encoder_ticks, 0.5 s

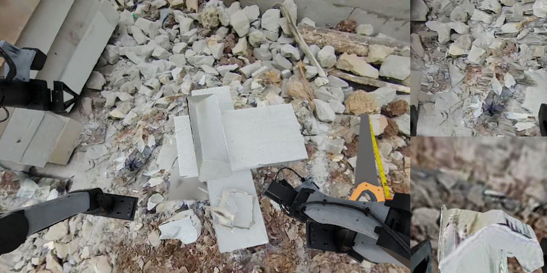R joints 63 99 26 -20 14 107, 114 -261 33, 18 -16 -97, -69 -72 -1, 87. L joints 13 76 97 -83 5 12, 272 450 416, 48 2 -88, 0 -100 -2, 98. Camera 61 -2 822, 32 11 -94, 13 -99 -7
2765,3179,2342,1822,2202,3271,87,2197,2912,3155,1103,2106,2186,98

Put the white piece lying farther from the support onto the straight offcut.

2763,3181,2340,1823,2200,3263,82,2197,2912,3155,1103,2106,2186,98
